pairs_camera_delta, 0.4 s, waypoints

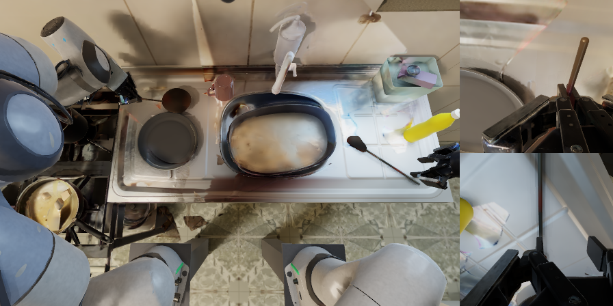R 580 45 719, -18 14 98, -58 78 -21, 53. L -340 -201 866, 21 28 94, -8 -95 30, 7. Camera 841, -2 -27 -96

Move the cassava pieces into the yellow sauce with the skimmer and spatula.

R: position x=+0 y=+0 z=+0 rotation rx=-0.4 ry=+0.2 rz=-0.3 grip=-1 | L: position x=+11 y=-19 z=+23 rotation rx=+0.5 ry=-0.4 rz=+1.3 grip=-7
